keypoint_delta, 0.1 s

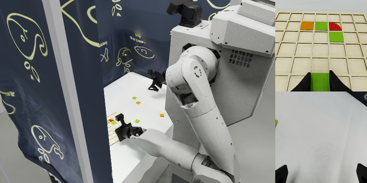R 95 856 1351, -62 63 47, 26 -40 88, 89. L -115 925 950, -55 51 66, 76 -2 65, 24. Camera 949, 0 56 83, 100 0 0

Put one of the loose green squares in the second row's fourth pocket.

R499500498 L501501499497501497504501503
